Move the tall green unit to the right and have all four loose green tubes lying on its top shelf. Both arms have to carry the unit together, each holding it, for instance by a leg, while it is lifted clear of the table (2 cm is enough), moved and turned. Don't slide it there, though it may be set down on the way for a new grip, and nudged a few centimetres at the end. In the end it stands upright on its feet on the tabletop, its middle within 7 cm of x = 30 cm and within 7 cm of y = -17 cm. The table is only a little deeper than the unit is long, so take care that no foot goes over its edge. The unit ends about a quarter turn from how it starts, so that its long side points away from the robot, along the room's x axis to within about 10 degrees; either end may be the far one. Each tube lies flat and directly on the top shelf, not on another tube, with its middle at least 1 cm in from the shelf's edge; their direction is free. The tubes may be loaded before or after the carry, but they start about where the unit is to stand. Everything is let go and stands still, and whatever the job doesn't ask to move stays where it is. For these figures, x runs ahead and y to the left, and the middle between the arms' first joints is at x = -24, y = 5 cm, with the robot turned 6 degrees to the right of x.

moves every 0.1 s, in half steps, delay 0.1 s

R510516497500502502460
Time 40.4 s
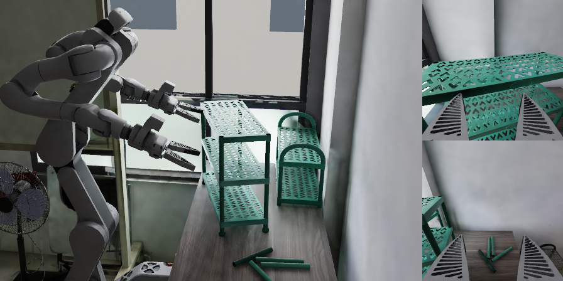C520 R488654631591540492490502401119e331605667 L489654762592539491489504401119e334583775

R518532494500504502460
R535562490503508506460
R549586487503510508478
R565600483503514510488
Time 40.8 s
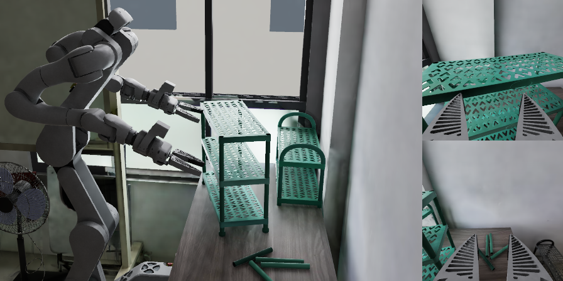C520 R492663629589543488485503401059e337614667 L489654762592539491489504401119e334583775

R570608481505520512500
R574610479507524513500
R574610479508524515500e612586513
R577610482506524516500e617576508
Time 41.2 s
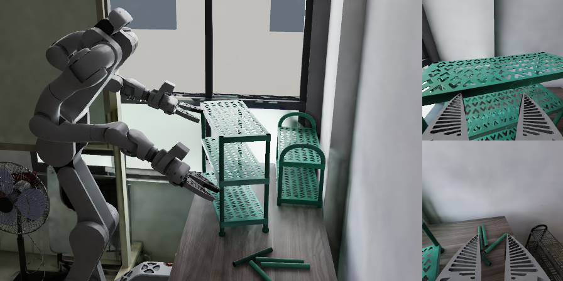C520 R505687624582552477470504405052e355632670 L489654762592539491489504401119e334583775

R579610486506524516500
R579610486508524515500
R579608486510524515500
R576608480508524515500e632534493
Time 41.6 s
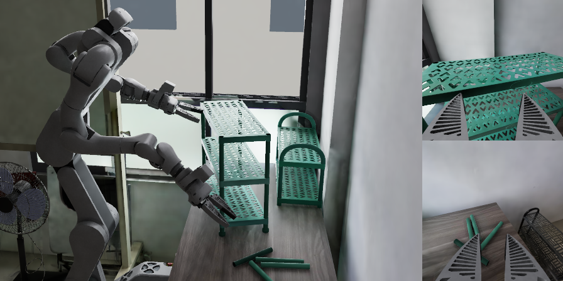C520 R519711620570563466453503412052e379643674 L489654762592539491489504401119e334583775

R577608486507522513500e628528477
R574594479503516510500
R568586481503514508500
R553560491502510504500
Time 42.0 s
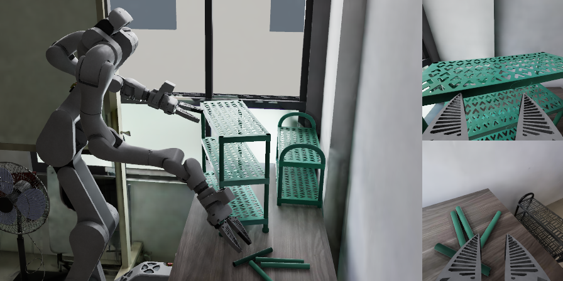C520 R532734616557571459441501419052e403648672 L489654762592539491489504401119e334583775

R540538496e551506469
R520518496e521508472
R507502487
R504498498
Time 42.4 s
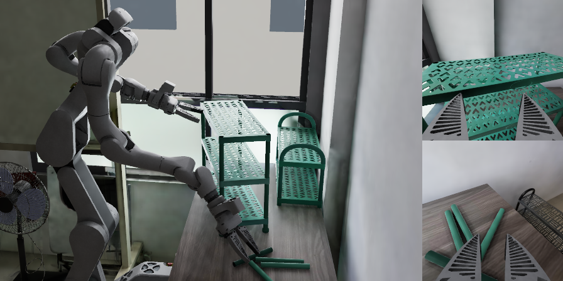C520 R538741615555572458438501421052e413649668 L489654762592539491489504401119e334583775

hold
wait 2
R515510492
R529520485
R540526478
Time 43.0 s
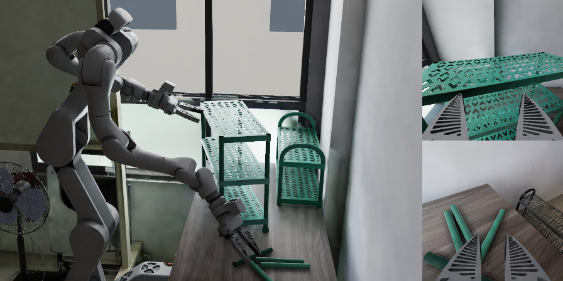C520 R540743614555572458438501421052e416648667 L489654762592539491489504401119e334583775

R548528475500502502500
R538524478e553494467
R528518483e535496470
R514520475
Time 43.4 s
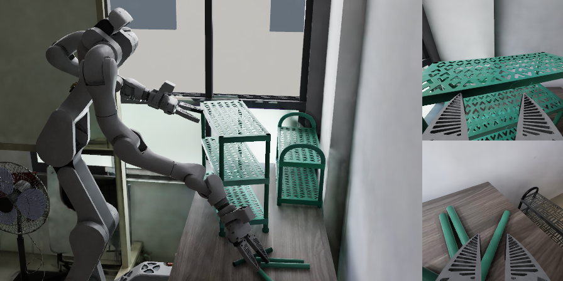C520 R547749611554573458438501422052e427647663 L489654762592539491489504401119e334583775

R513522485
R509522487
R507520485
R505510489500500498481
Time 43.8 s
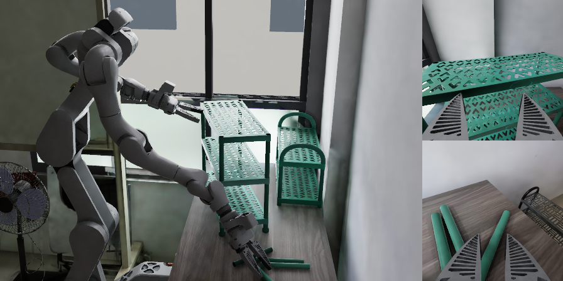C520 R549753608554573458438500422052e432646660 L489654762592539491489504401119e334583775

R503502494500500498481
R500500498500500500474
R500502498500500500482
R500502498500500500480
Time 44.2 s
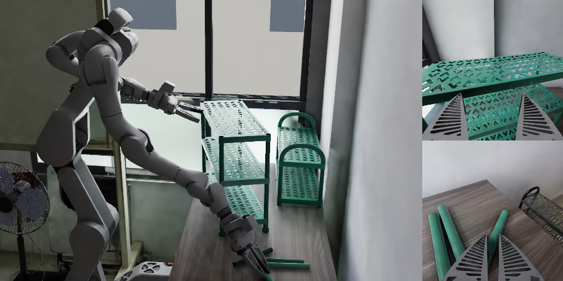C520 R550754607555572458438501422019e433645659 L489654762592539491489504401119e334583775

R498502498500500500483
R498502498500500502484
R498502498500500502484
hold
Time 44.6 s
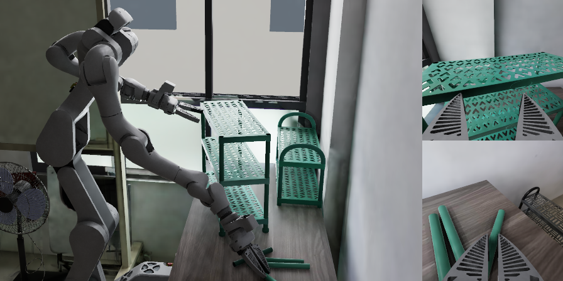C520 R550754607555572458438501422018e433645659 L489654762592539491489504401119e334583775

hold
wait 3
R498482500
R498462502
R499426508500492498490
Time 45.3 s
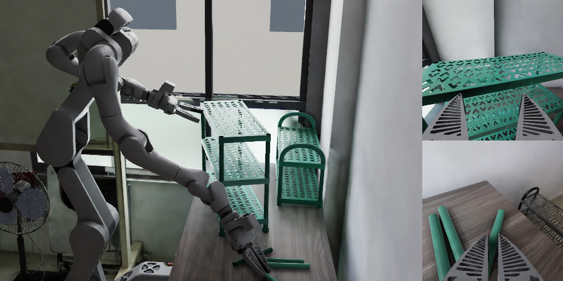C520 R550752607554573457438500422018e431646659 L489654762592539491489504401119e334583775

R498402516502484498490
R494382525500472500490
R493372535500460500490
R492368545500450500490
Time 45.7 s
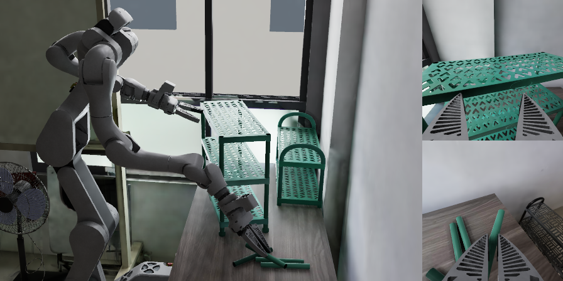C520 R550730610560573467450501413017e418650656 L489654762592539491489504401119e334583775

R491370549498446500490
R491368549498440500490
R491368549498436498490
R492366539496434498490
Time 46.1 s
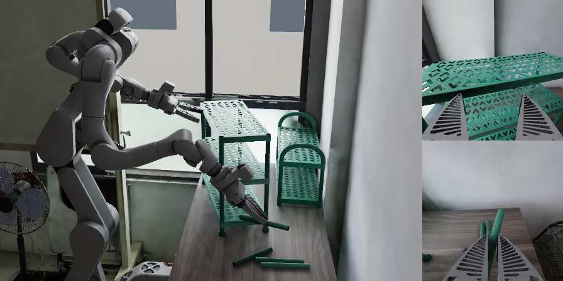C520 R548704623568573495489503401017e411651637 L489654762592539491489504401119e334583775

R494366539496432498490
R497364532494432497490
R499366530494434497490
R501368534494432497490e550360356
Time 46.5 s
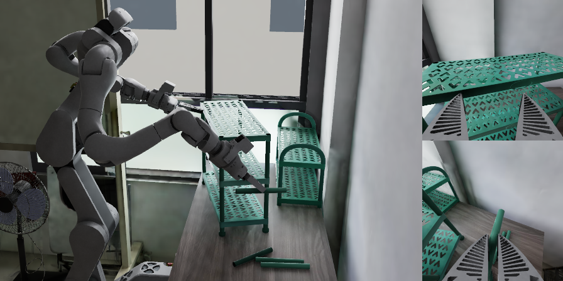C520 R545678634562573529538504408017e416638606 L489654762592539491489504401119e334583775

R501368530496432496490e559356388
R507364529495436494490
R510362543495436492490
R509366569497436492490
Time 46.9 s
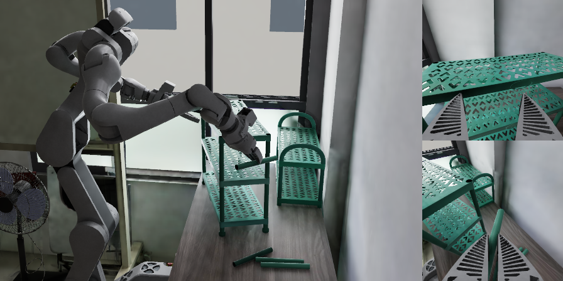C520 R541656646539574555579505438017e429615587 L489654762592539491489504401119e334583775

R509372592501436490490
R506396616503438492490
R501420629501442494490e602426534
R498442637501448492490
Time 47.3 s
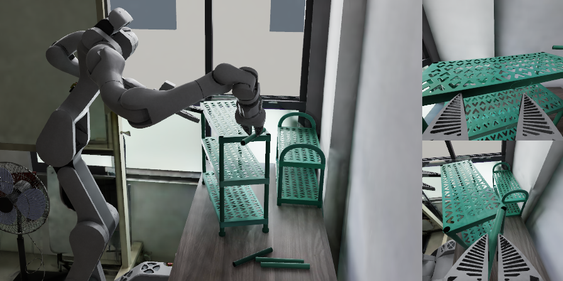C520 R537639665511573567598505479017e450604592 L489654762592539491489504401119e334583775

R502446637503452490490
R490468644501462494490
R492472643501472494490
R480492647500484498490
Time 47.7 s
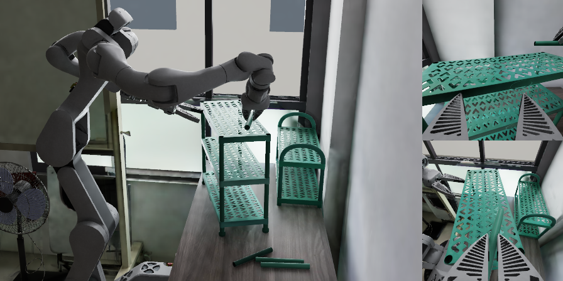C520 R536633693493573568600502508017e466593602 L489654762592539491489504401119e334583775

R479502647e539484552
R474502645e536484555
R478494643
R472498645
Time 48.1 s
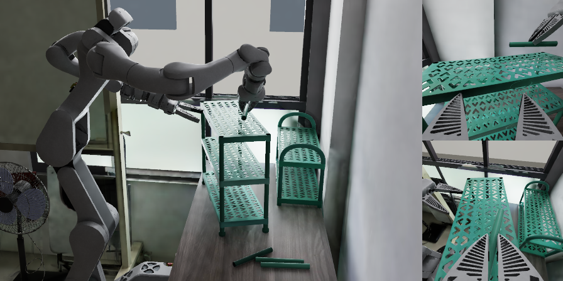C520 R533633721492573568599501511017e474591615 L489654762592539491489504401119e334583775

R469500648
R472512640
R473524633
R477544591
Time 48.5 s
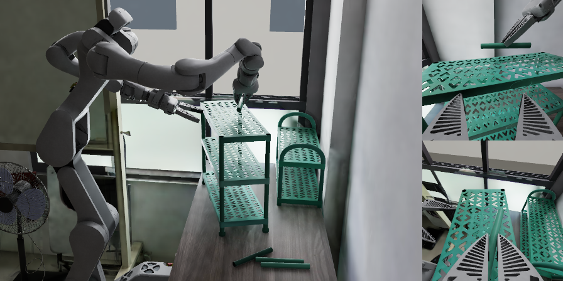C520 R529634749492573568599500512017e480592631 L489654762592539491489504401119e334583775

R481558552
R492550523
R493536511
R498520504
